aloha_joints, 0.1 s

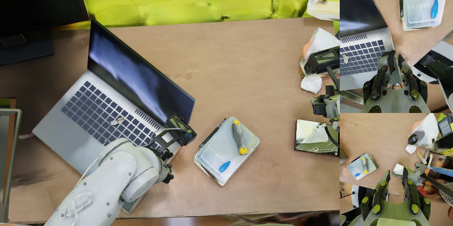R joints -80 -33 85 -106 -35 12 65, 446 -394 199, 50 5 -86, 9 -100 0, 33. L joints 47 -78 -31 -81 55 -9 -67, 401 -25 91, 18 -32 -93, -87 -49 0, 6. Camera 189 12 1085, 32 -7 -94, -22 -97 0
[0.827, -1.358, -0.540, -1.421, 0.962, -0.159, -1.173, 0.05, -1.396, -0.569, 1.479, -1.847, -0.606, 0.212, 1.140, 0.27]

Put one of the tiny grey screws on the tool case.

[0.847, -1.396, -0.512, -1.444, 0.985, -0.114, -1.189, 0.00, -1.396, -0.569, 1.479, -1.847, -0.606, 0.212, 1.140, 0.28]
